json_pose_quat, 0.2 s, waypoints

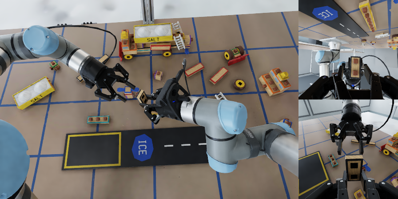R 457 12 192, 41 71 -57, 87 -50 0, 31. L 484 70 207, -52 -80 -29, 85 -53 -4, 53. Camera 197 -27 807, 40 4 -92, -3 -100 -6
{"right": {"position": [0.457, 0.012, 0.192], "rotation": [0.233, -0.767, -0.442, -0.403], "gripper": 0.031}, "left": {"position": [0.484, 0.070, 0.207], "rotation": [0.274, 0.696, 0.399, -0.530], "gripper": 0.053}}

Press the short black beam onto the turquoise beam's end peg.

{"right": {"rotation": [0.233, -0.766, -0.443, -0.403], "gripper": 0.000}, "left": {"position": [0.491, 0.071, 0.229], "rotation": [0.318, 0.671, 0.387, -0.547]}}
